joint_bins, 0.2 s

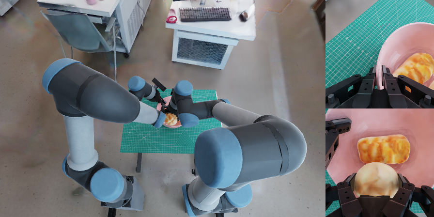R joints -168 -83 130 -141 -83 27, 386 1 98, 3 13 -99, -24 -96 -14, 69. L joints -208 -67 130 -179 -108 16, 497 49 78, 21 -47 -86, -77 -62 15, 8. Camera -94 49 1002, 51 0 -86, 4 -100 2

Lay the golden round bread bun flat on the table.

117 103 130 153 129 117 88 128 128 128 128 128 128 0
